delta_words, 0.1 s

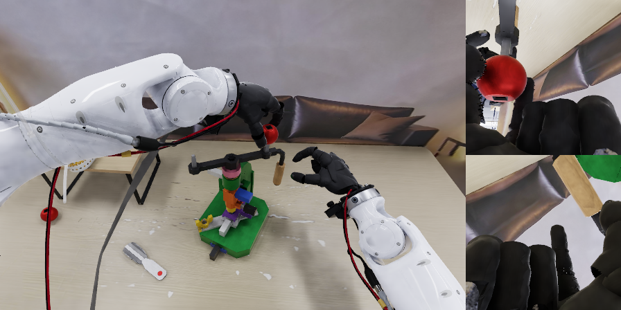R 160 471 444, -95 17 25, -25 0 -97, 41, tips -50 -119 198, -29 -167 200, -42 -128 96, -29 -131 86, -8 -124 83. L 67 353 440, 42 88 -23, 44 2 90, 43, tips -24 122 204, -15 174 190, -28 134 93, -16 135 89, 2 128 78. Camera 686, -1 69 73, 100 1 0

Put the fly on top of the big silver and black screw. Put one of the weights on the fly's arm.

R right 0 open 3t500500500i500500500r500500500 L right 1 down 5 near 1 tipaway 0 close 43t500501500i500500500m500500500r500500500
